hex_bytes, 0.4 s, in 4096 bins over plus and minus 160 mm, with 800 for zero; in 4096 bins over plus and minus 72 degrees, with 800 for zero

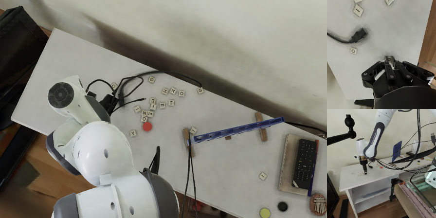R -256 1250 157, 0 100 -1, -43 -1 -90, 17. Camera 1266, 0 99 14, 100 0 0

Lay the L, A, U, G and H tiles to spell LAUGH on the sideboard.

7F77FE7FE805809807925
